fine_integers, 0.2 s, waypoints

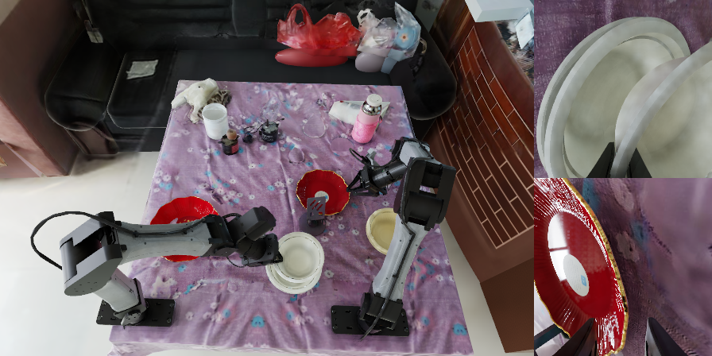R 392 -307 38, -2 67 -74, 0 -74 -67, 31. L 136 -63 94, 2 -60 -80, 0 -80 60, 8. Camera -155 -43 948, 54 2 -84, 4 -100 0
39188,-30670,3765,-24052,-46,241,3069,13571,-6290,9399,24978,79,222,794

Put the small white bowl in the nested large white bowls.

39189,-30689,3743,-24052,-36,246,3018,13098,-5328,7243,25495,157,-23,568
